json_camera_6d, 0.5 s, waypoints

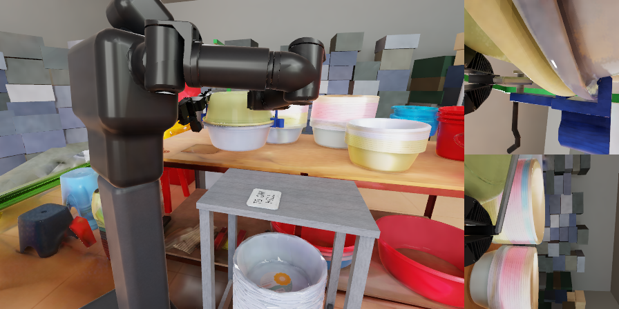R 188 -274 1043, 44 -25 86, 90 14 -42, 12. L -122 -314 1191, 43 -58 69, -89 -14 43, 12. Camera 360, 0 -96 -28
{"right": {"position": [0.188, -0.274, 1.043], "rotation": [0.010, -0.958, -0.287, 0.896, 0.136, -0.422], "gripper": 0.012}, "left": {"position": [-0.122, -0.314, 1.191], "rotation": [0.156, 0.804, 0.574, -0.890, -0.138, 0.435], "gripper": 0.012}}

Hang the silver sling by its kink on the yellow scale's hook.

{"right": {"position": [0.105, -0.291, 1.101], "rotation": [0.016, -0.957, -0.288, 0.958, 0.097, -0.269], "gripper": 0.000}, "left": {"position": [-0.227, -0.314, 1.194], "rotation": [0.090, 0.798, 0.595, -0.954, -0.101, 0.281], "gripper": 0.000}}
